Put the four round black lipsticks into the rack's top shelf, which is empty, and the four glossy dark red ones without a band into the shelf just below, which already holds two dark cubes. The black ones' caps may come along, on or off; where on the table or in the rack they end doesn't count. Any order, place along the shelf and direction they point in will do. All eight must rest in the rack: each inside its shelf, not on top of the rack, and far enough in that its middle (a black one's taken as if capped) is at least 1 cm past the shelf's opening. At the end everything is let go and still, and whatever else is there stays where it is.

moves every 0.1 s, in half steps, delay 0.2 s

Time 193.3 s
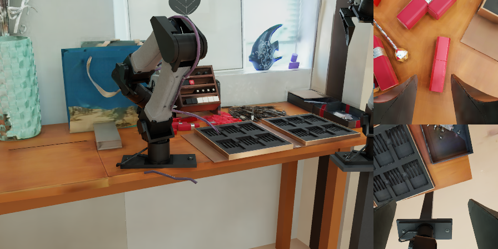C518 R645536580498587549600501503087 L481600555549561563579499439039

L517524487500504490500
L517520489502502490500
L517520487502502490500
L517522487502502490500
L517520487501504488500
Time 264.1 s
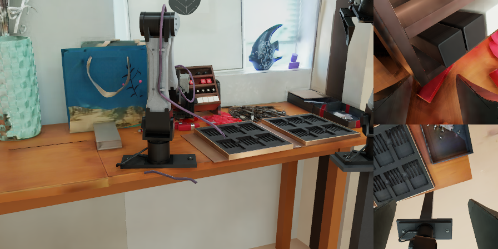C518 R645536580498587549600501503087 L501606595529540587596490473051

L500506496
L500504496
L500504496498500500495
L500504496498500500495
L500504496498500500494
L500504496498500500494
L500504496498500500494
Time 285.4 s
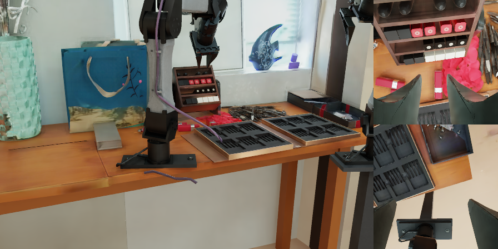C518 R645536580498587549600501503087 L515556595487567573597493524029

L473456447535508520500
L474464453529504521500
L476478467521502517500
L479488475513500515500
L481496483507498512500
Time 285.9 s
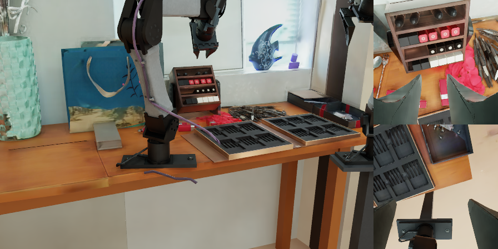C518 R645536580498587549600501503087 L513546587489546588599495515029

L487498487504498510500
L489500488504498506500
L489500488
L489500488
L492498490
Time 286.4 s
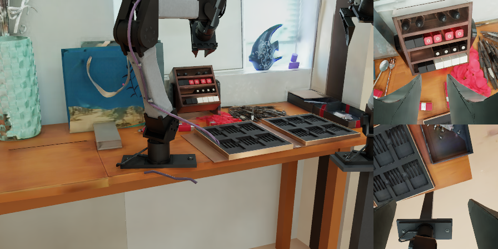C518 R645536580498587549600501503087 L512546586487544589599498515029

L492498490
L492498490
L492498490
L492498490
L492498490
L494500494
hold
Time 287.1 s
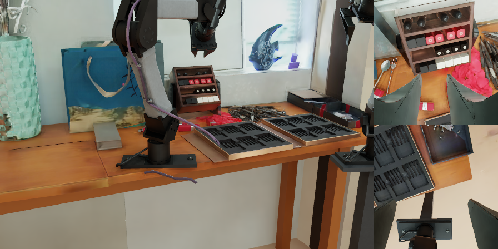C518 R645536580498587549600501503087 L511546585487543589599499515029

hold
hold
hold
hold
hold
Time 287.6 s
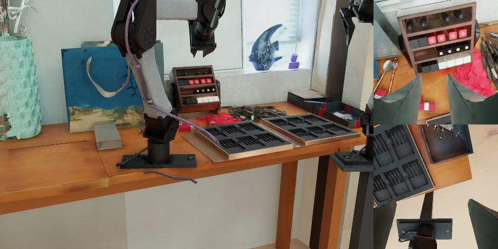C518 R645536580498587549600501503087 L511546585486543589599500516029

hold
hold
hold
hold
hold
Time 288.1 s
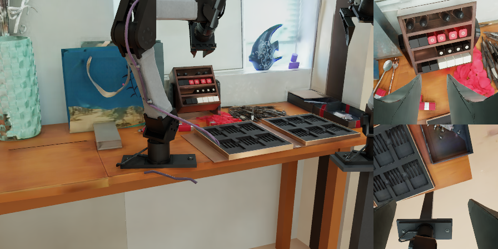C518 R645536580498587549600501503087 L511546585486543589599500516029

hold
hold
hold
hold
hold
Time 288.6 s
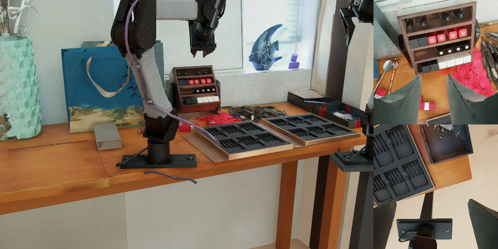C518 R645536580498587549600501503087 L511546585486543589599500516029

done
